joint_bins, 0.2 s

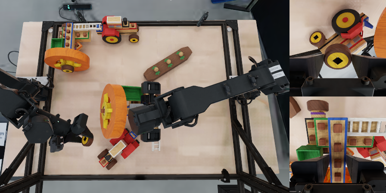R joints 19 112 107 -63 13 15, -104 -14 200, 10 41 -91, -99 1 -10, 32. L joints -41 64 37 -15 -7 41, -198 197 156, -38 -64 -66, 34 -76 55, 51. Camera -172 -22 805, 20 0 -98, -1 -100 0

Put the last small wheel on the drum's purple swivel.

128 128 128 128 128 128 0 136 111 122 141 117 129 34
